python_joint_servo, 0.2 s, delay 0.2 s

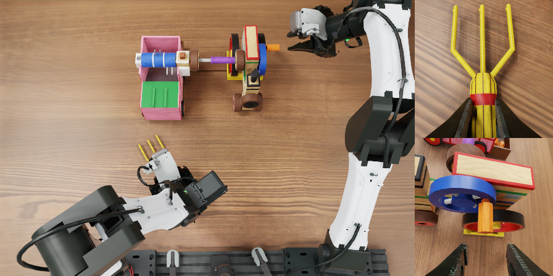R joints -5 137 136 -81 -47 -100, 496 -181 193, 17 71 -68, 97 1 25, 33. L joints -56 96 30 -18 -45 -81, 228 134 17, 63 34 -70, 48 -88 1, 19. Camera 20 23 905, 32 0 -95, -2 -100 -1
right.servo_j([-0.093, 2.395, 2.380, -1.420, -0.819, -1.740])
right.gripper.move(0.033)
left.servo_j([-0.974, 1.673, 0.532, -0.317, -0.794, -1.419])
left.gripper.move(0.019)

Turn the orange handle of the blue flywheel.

right.gripper.move(0.034)
left.servo_j([-0.970, 1.699, 0.532, -0.306, -0.806, -1.416])
left.gripper.move(0.000)
